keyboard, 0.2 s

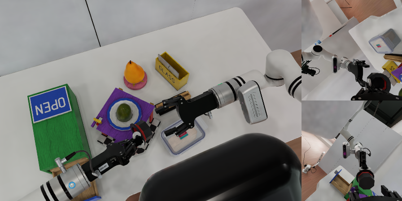R 38 557 197, -91 11 -40, -37 -64 68, 61. L -33 536 139, 80 16 58, -48 75 46, 4. Camera 767, 0 91 41, 100 0 0

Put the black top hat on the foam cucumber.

R> a9 f1 s4 z2 L> x4
